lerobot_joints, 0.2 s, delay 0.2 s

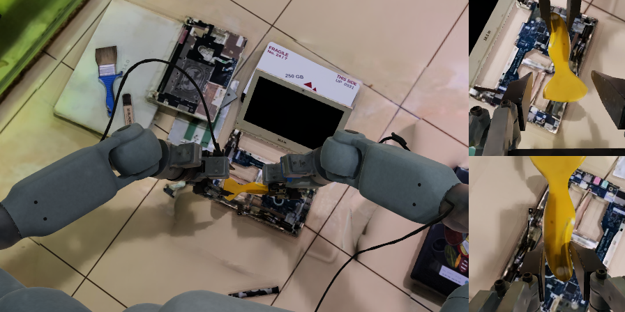R joints 8 66 -92 74 37 -7 -32, 392 6 122, -12 43 -89, 95 31 2, 24. L joints 42 -39 24 -96 -14 24 40, 377 89 179, 13 -58 -80, -98 -21 -1, 55. Camera 97 15 1467, 25 6 -97, 23 -97 0
{"right_j1.pos": 7.6, "right_j2.pos": 66.4, "right_j3.pos": -91.8, "right_j4.pos": 74.4, "right_j5.pos": 36.8, "right_j6.pos": -7.1, "right_j7.pos": -32.3, "right_grip.pos": 24, "left_j1.pos": 42.1, "left_j2.pos": -39.5, "left_j3.pos": 23.9, "left_j4.pos": -96.5, "left_j5.pos": -13.6, "left_j6.pos": 24.3, "left_j7.pos": 40.3, "left_grip.pos": 54}

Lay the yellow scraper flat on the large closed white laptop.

{"right_j1.pos": 7.6, "right_j2.pos": 66.4, "right_j3.pos": -91.8, "right_j4.pos": 74.4, "right_j5.pos": 36.8, "right_j6.pos": -7.1, "right_j7.pos": -32.3, "right_grip.pos": 9, "left_j1.pos": 43.4, "left_j2.pos": -45.7, "left_j3.pos": 26.1, "left_j4.pos": -89.1, "left_j5.pos": -11.4, "left_j6.pos": 19.3, "left_j7.pos": 36.8, "left_grip.pos": 54}
